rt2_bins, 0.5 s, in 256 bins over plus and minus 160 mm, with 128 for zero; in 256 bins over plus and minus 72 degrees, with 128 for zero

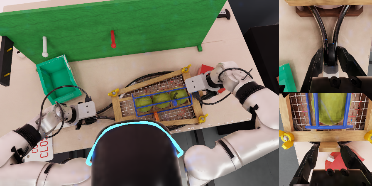R 244 -260 61, -2 15 -99, 99 10 0, 52. L 200 161 22, 6 -50 -86, -99 -12 0, 30. Camera 59 -4 692, 31 -4 -95, -11 -99 0

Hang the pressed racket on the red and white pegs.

0 128 128 129 128 128 128 252 128 128 128 128 128 128 255
